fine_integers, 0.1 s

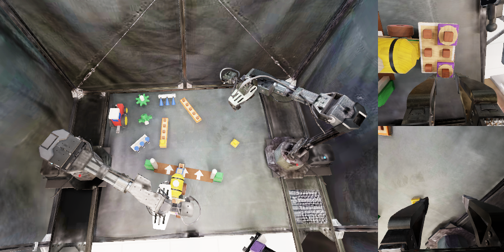R 224 -247 146, 0 0 -100, 62 -79 0, 56. L -203 111 110, -1 0 -100, -99 14 1, 28. Camera -276 10 1033, 42 -2 -91, -5 -100 0
22438,-24685,14590,-29663,-10219,19,5592,-20283,11072,11024,20523,-23694,-43,2779

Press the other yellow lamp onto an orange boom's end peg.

16098,-22810,11084,-29282,-11262,19,5720,-20304,11065,12890,20531,-23704,-50,2864
